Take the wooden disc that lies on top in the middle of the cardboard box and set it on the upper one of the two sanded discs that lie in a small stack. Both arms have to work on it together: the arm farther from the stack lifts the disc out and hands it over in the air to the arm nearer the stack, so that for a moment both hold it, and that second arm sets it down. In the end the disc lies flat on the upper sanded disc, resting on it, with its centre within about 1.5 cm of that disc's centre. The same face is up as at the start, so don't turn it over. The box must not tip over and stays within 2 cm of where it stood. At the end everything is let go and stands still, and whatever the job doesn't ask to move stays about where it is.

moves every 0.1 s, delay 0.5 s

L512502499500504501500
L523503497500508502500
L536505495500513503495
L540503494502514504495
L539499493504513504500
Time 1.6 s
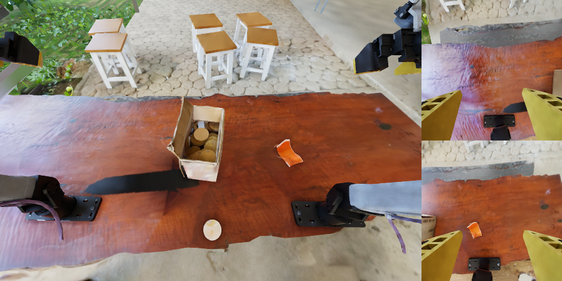C556 R603554339503587549600498498093 L382554344502587549600499498093

L538498493505512504500
L537498494505512504500
L536499495505512504500
L536499496505512504493
L537499496505512504493
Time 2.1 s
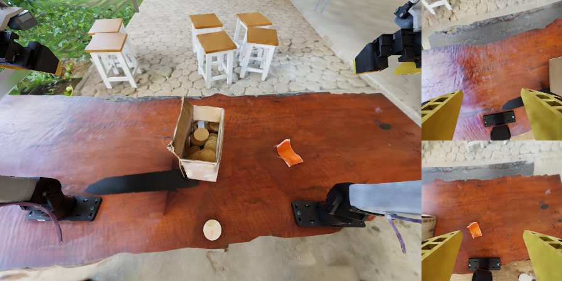C556 R603554339503587549600498498093 L395558343508589545598500481089

L537500497505511503500
L538502498504511503500
L538504500503512504500
L539505501503512504500
L540505502503512504494
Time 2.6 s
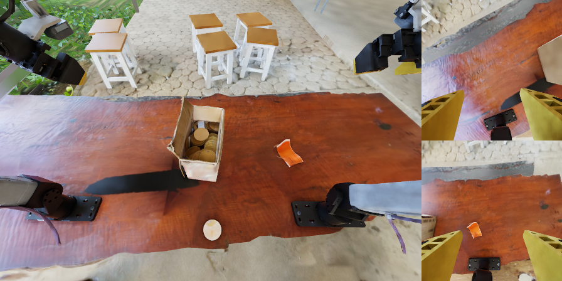C556 R603554339503587549600498498093 L412560340515589543591505459084

L541503502504512503494
L540500502504512503500
L542498502505513502500
L543496503505514502500
L542496502505514502500
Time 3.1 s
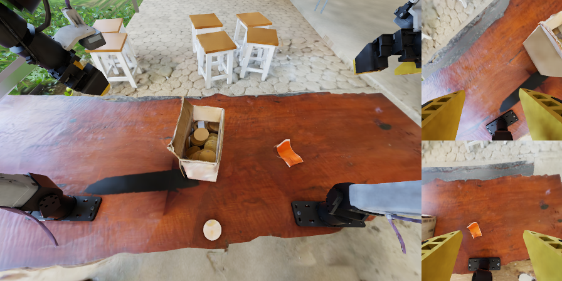C556 R603554339503587549600498498093 L429563337520589540580509441081

L543498502505515502493
L544499501505517503493
L541499501505516503500
L543500501504517503500
L543502500504518503500
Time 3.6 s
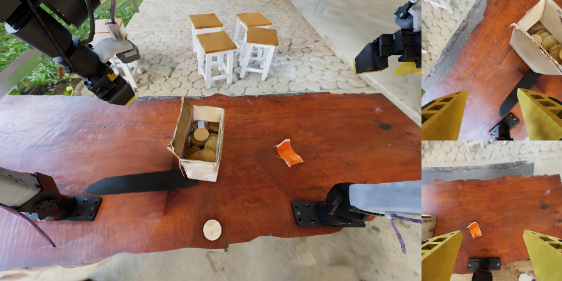C556 R603554339503587549600498498093 L446567335523591535567512426077

L541502500504517503500
L541505498503518503494
L543505497502519504494
L540505497501518503500
L539509494500519505500
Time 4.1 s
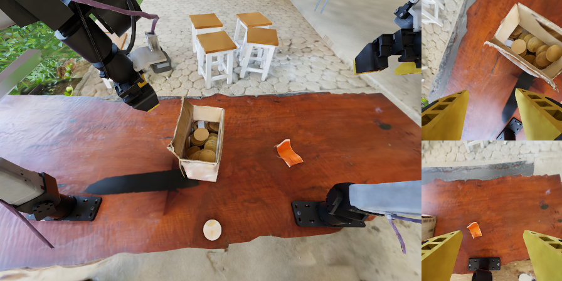C556 R603554339503587549600498498093 L462570333525592530550515415070

L536514491498520507500
L530513490498518507500
L527520488496520509500
L523525486495520511500
L519522488495518510500
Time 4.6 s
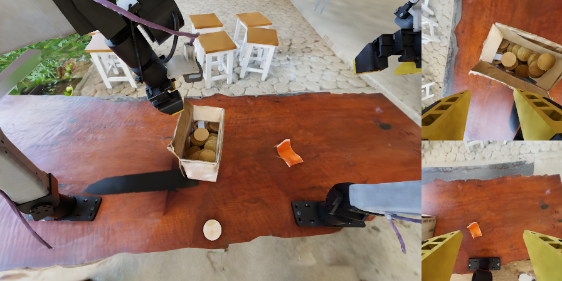C556 R603554339503587549600498498093 L479573334527592527531519407065

L510527487494516511495
L500526488493513512495
L496524489493511511500
L497517490494509508500
L495516490495508508500
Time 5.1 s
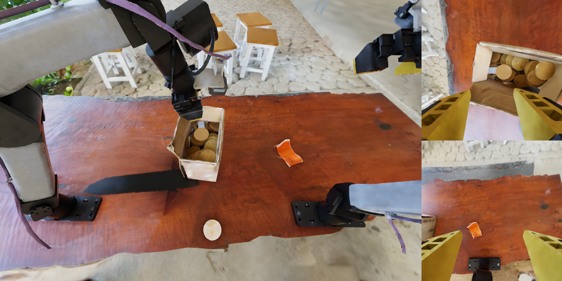C556 R603554339503587549600498498093 L493580334526594522510520403065

L495514491495507507500
L496515491495506507500
L496515492495506507500
L496513492495506506500
L496512492495505506500
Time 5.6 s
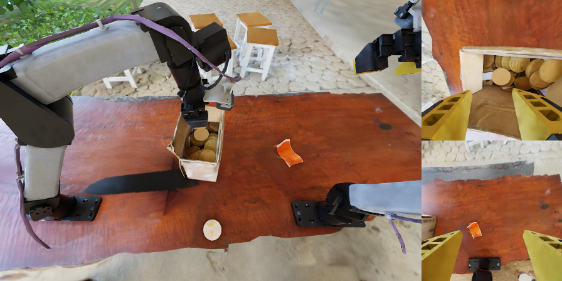C556 R603554339503587549600498498093 L495588333519597515497516401060

L496511492495505506500
L495512492495505506500
L495510491495504505500
L494507491495504504500
L494507491495503504500
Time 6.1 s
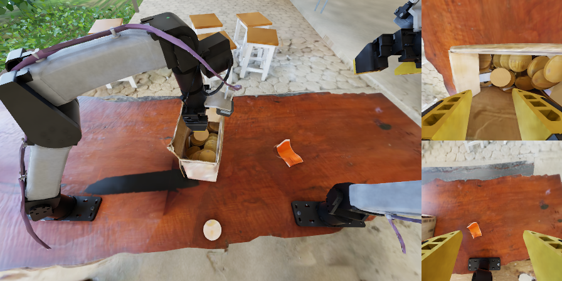C556 R603554339503587549600498498093 L495592333515598513492514401060

L494507491496503504500
L494506492496502504500
L494506492496502504500
L495505492496502504500
L495505492496502504500
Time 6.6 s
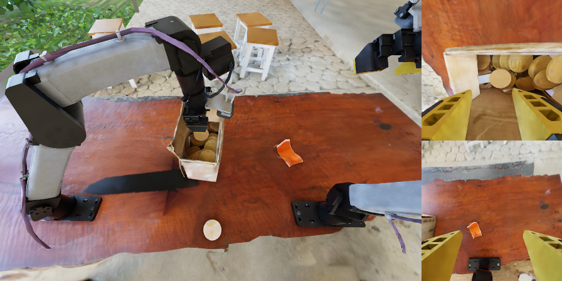C556 R603554339503587549600498498093 L495594333514598512490514401060

L495505492496502504500
L495505492496502504500
L495505492496502504500
L496504493497502503500
L497502495497502502500
L499500496
L499500497
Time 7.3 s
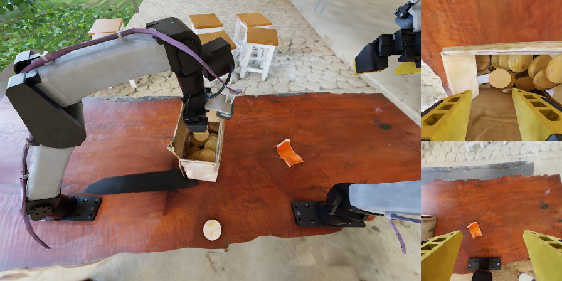C556 R603554339503587549600498498093 L495594333513598511490513401060

L499500498
L499501498
hold
hold
hold
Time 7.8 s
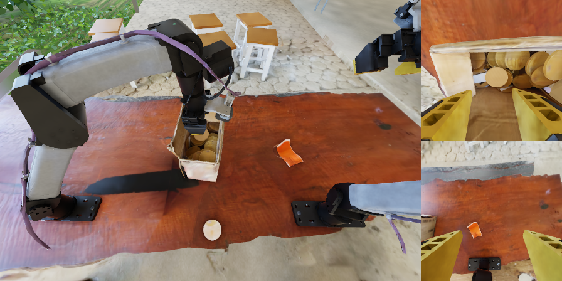C556 R603554339503587549600498498093 L494595331511599509488510401060

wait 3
L501503498
L502506498499500502500
L504508498499500503500
L504507498
L504506498499500502500
L503504498499499502500
L504504499499499502500
L503504499
L500506498
L499506498
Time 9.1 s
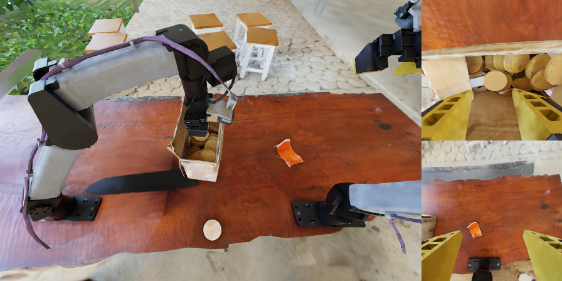C556 R603554339503587549600498498093 L495598330509599506486508401060

L499507498
L500508499
L504505501502499498500
L508496503503499495500
L509493503504499494500
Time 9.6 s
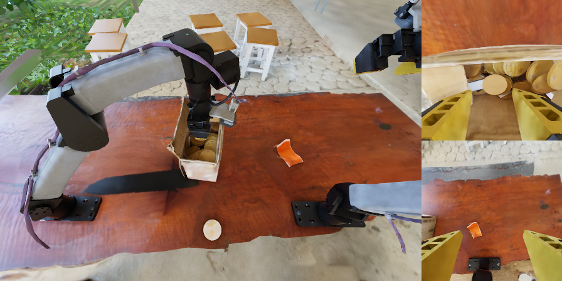C556 R603554339503587549600498498093 L496600330506600505486506401060

L508494503504498494500
L506495503503498494500
L506491504504498494500
L500500500500500500500
hold
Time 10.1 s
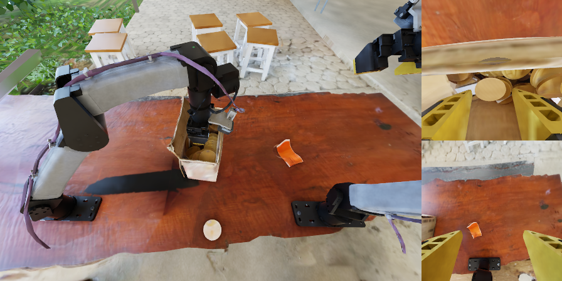C556 R603554339503587549600498498093 L494606329501600502485502401060

hold
hold
hold
L500502500
L500504500500500500495
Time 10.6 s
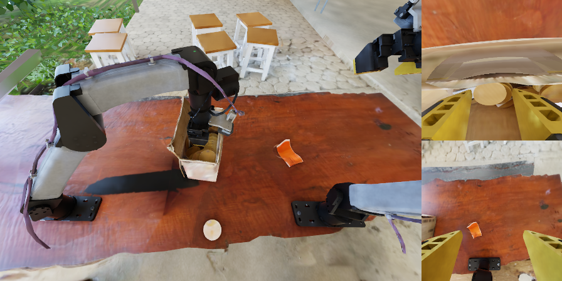C556 R603554339503587549600498498093 L494608329501600502485502401060

L500506500500500500495
L500508500500500500493
L500507500500500500495
L500507500
L500507498
L500507498
L500507498
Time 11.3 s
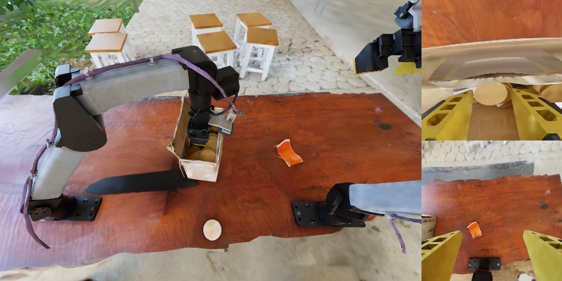C556 R603554339503587549600498498093 L494608329501600502485503401055

L500506498499500500495
L500505498499500500495
L500505498499500500490
L500505498499500500495
L500505498499500500495
L500505498499500500495
L500505498499500500505
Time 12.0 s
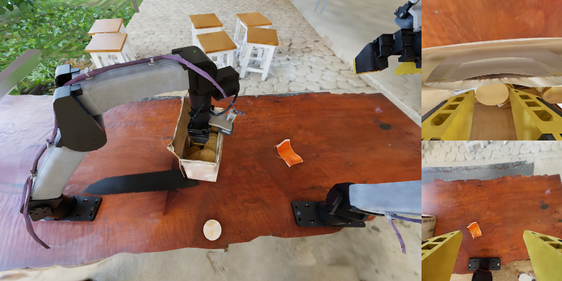C556 R603554339503587549600498498093 L495608329501600504485504401050

L500505498
L500504498
L500503498
L500502498
L500500500500500500500
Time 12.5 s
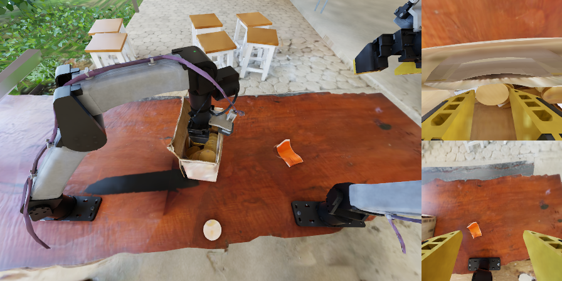C556 R603554339503587549600498498093 L495608330501600504485504401050

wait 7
R495501498502498499500 L500493500501500499500
R489501497504497498500 L501487499502500497500
R481502494508495497500 L501476498503500495500
R473496492513492495500 L502465498504500492500
R471493492516492495495 L503450497505498488500
R472491494518493495495 L503437497506497485500
R474493497518494495495 L502430498505492482500
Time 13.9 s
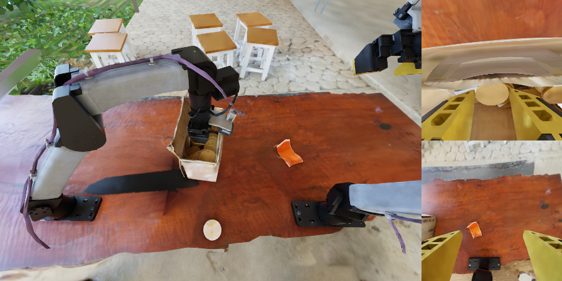C556 R602556339502588548600498499093 L495608330501600504485504401050

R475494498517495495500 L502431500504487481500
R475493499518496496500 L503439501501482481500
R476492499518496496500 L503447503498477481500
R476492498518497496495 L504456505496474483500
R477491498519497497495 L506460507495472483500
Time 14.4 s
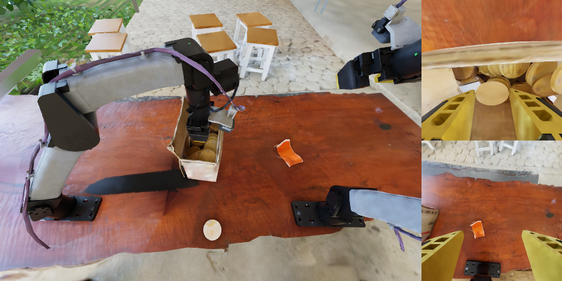C556 R589559333498581558599491515088 L495600328508600505486507401050

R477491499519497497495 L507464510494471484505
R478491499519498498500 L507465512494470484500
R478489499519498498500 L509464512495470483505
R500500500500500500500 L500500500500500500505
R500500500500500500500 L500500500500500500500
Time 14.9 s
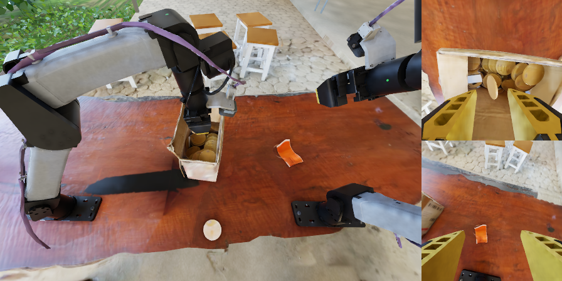C556 R576561329494572569594481528083 L497590326519598504508502400045

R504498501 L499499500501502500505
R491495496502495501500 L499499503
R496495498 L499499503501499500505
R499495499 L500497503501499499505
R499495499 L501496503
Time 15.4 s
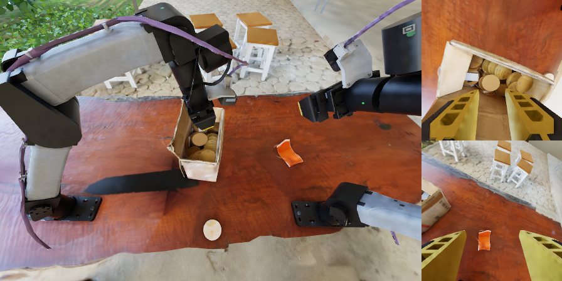C556 R571563327494565576592474530081 L498588327524597501526495404037

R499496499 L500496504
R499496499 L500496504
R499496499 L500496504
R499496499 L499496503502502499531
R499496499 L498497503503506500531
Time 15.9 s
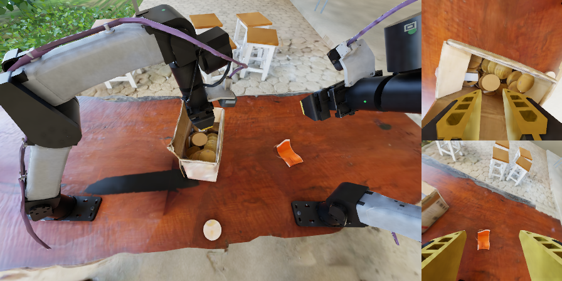C556 R569563327491565575591474533081 L498589326523597500526494404029

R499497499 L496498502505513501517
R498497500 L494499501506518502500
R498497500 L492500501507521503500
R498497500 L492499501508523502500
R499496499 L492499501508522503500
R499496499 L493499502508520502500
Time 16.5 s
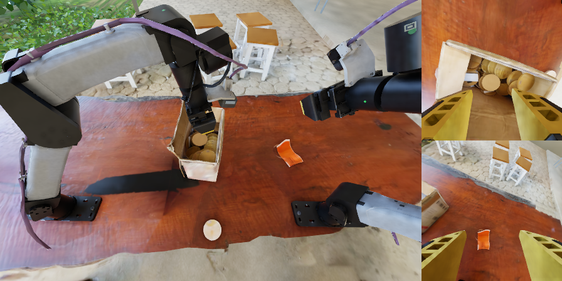C556 R569563327491565575591474533081 L497589326523597500523495403059

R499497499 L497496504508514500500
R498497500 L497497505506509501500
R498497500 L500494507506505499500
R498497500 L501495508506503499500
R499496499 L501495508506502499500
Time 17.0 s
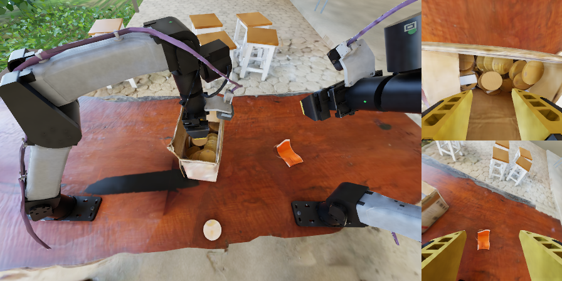C556 R569563327491565575591474533081 L495594325516599497499497400059

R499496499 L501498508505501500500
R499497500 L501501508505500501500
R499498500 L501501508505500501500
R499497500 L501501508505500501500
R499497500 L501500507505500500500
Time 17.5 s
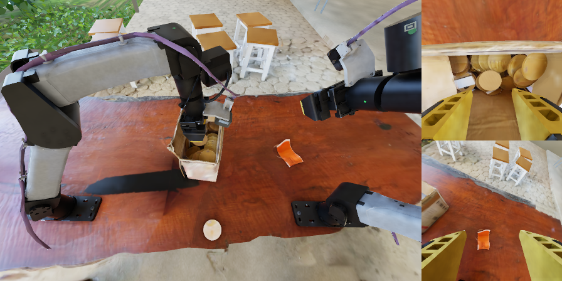C556 R569563327491565575591474533081 L494597324513599495488497401059

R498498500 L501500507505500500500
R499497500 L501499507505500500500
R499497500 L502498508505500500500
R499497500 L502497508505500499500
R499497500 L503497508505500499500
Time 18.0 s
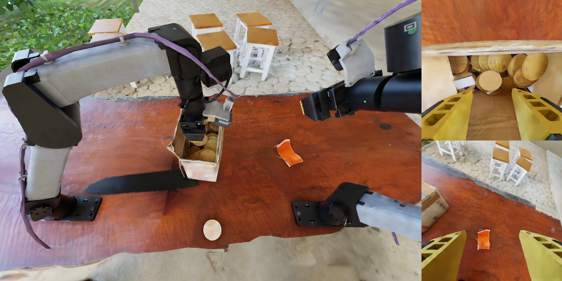C556 R569563327491565575591474534081 L494597324513599495488497401059

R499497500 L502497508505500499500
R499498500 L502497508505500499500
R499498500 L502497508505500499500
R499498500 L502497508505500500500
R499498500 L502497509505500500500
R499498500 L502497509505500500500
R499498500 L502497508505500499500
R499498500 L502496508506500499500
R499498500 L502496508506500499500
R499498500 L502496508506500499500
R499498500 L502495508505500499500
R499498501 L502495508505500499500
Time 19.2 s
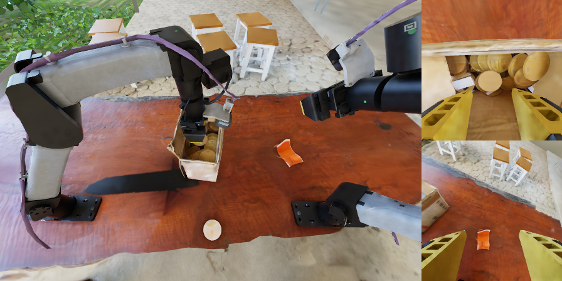C556 R569563327491565575590474534081 L494598324512599495488496401059

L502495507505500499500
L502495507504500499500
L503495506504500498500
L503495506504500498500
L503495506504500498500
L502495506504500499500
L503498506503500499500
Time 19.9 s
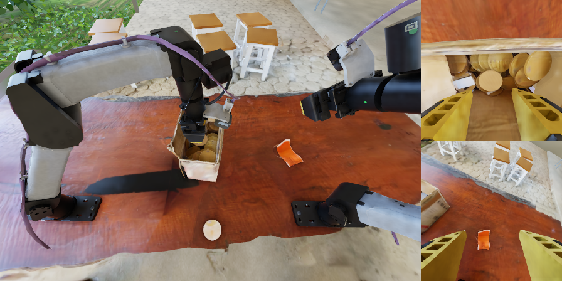C556 R569563327490565575590474534081 L493598324511599496488497401059

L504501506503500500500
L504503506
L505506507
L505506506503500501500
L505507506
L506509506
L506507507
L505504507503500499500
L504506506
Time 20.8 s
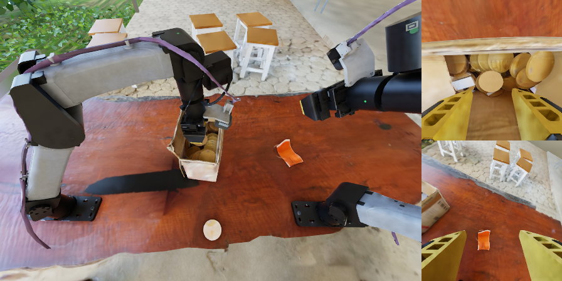C556 R569562327490565575590474534081 L493599324510599495488497401059

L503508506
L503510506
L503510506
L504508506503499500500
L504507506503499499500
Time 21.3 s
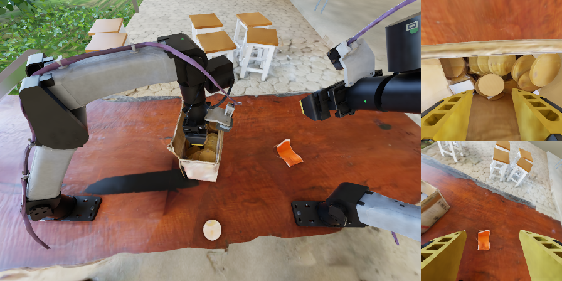C556 R569562327490565576590474534081 L494601324510599495487497401059

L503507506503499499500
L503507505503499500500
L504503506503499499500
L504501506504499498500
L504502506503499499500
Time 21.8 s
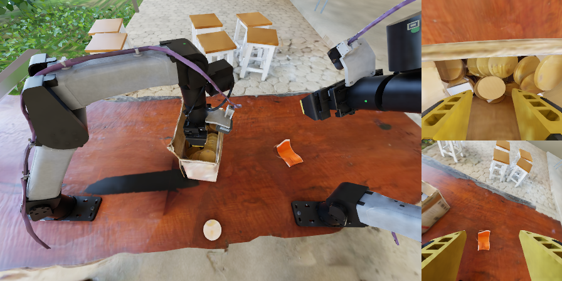C556 R569562327490565576590474534081 L494604325509599495487496401059

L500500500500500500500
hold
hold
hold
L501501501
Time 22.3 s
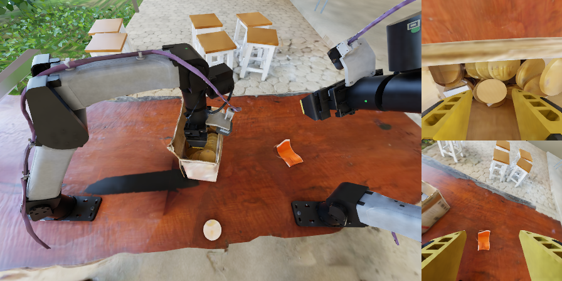C556 R569562327490565576590474534081 L494606325509599495487496401059

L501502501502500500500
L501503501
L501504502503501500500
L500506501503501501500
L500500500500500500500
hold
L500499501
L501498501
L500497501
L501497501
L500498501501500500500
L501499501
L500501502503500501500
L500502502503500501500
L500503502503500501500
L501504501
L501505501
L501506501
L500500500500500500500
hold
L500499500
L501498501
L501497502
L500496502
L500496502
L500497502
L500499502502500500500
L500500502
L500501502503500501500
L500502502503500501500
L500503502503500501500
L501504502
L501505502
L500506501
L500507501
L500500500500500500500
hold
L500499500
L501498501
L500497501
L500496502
